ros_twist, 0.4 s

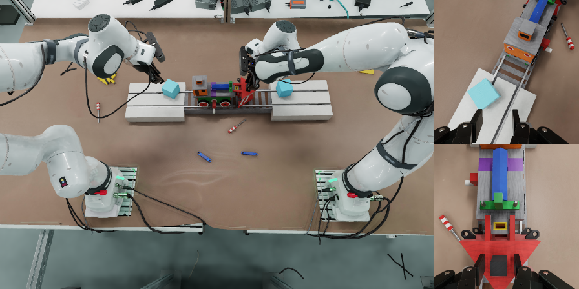R 425 -101 162, -1 26 -97, 100 2 0, 41. L 397 281 264, 14 -28 -95, -90 -44 -1, 41. Camera -248 14 1157, 36 2 -93, 1 -100 -2

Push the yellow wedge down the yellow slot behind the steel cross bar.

right_twist: {linear: {x: 0.000, y: 0.002, z: 0.001}, angular: {x: 0.00, y: 0.00, z: 0.00}}
right_gripper: {position: 0.041}
left_twist: {linear: {x: 0.000, y: 0.000, z: 0.000}, angular: {x: 0.00, y: 0.00, z: 0.00}}
left_gripper: {position: 0.041}
